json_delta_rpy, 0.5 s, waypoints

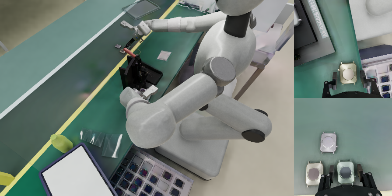R 695 -205 347, 62 1 -78, 1 -100 0, 50. L 264 270 348, -4 -26 -96, -99 16 0, 50. Camera 9 662 1231, 28 -48 -83, -86 -50 0

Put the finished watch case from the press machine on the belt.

{"right": {"position": {"x": -8.1, "y": 1.8, "z": 28.0}, "rotation": {"roll": 0.0, "pitch": 0.0, "yaw": 0.2}, "grip": 0.71}, "left": {"position": {"x": -0.1, "y": 5.3, "z": 28.8}, "rotation": {"roll": 0.0, "pitch": -0.1, "yaw": 0.0}}}
